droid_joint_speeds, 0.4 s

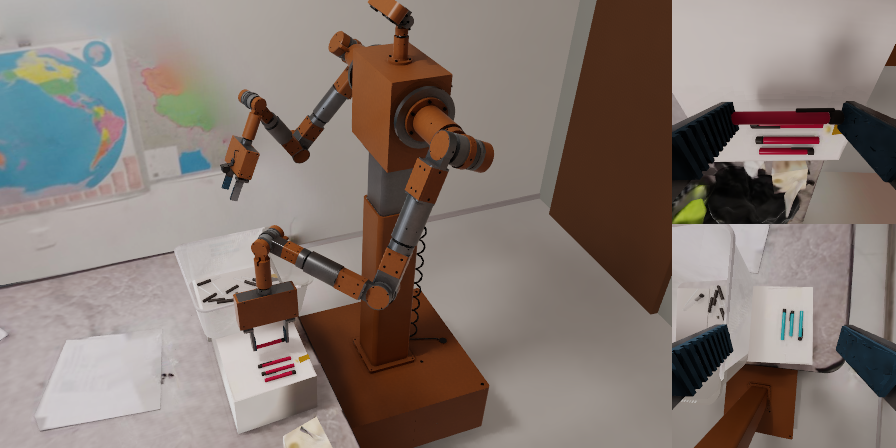R joints 126 -81 -99 -111 21 118 17, 453 -238 341, 42 14 -90, 8 -99 -12, 88. L joints -114 -83 134 -91 -18 107 45, 473 285 177, 0 10 -99, -100 -2 -1, 80. Torso joints 166. Base. Camera 730 1518 1408, -28 -78 -56, -94 34 0

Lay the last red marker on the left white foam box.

[0.00, 0.00, 0.00, 0.00, 0.00, 0.00, 0.00, 0.00, 0.06, 0.00, 0.03, 0.18, 0.05, -0.21, 0.03, 0.00, 0.000, 0.000, 0.000, 0.000]
